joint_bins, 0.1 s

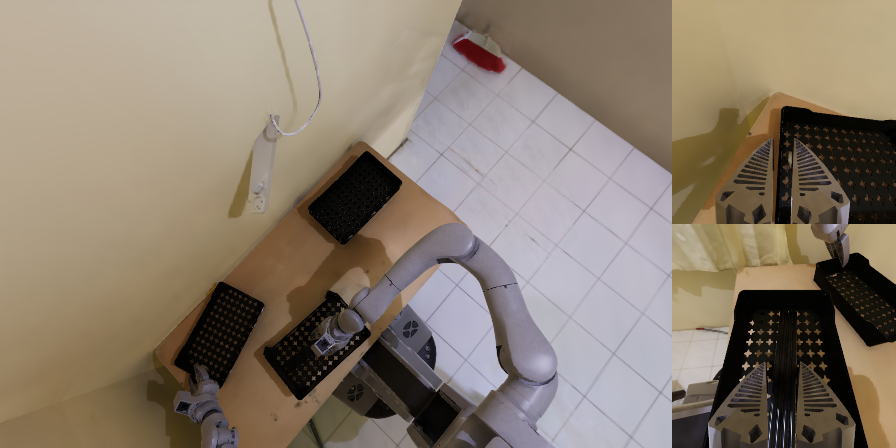R joints 8 -36 -106 -119 72 -45 -3, 355 110 86, 4 49 -87, 100 -9 -1, 55. L joints -11 76 126 -91 -118 -4 17, 605 485 50, 66 9 -75, 31 -94 16, 33. Camera 400 -34 1366, 16 -16 -97, -72 -69 -1

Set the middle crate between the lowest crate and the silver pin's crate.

137 123 132 121 133 122 131 119 121 134 127 121 129 134 133 80
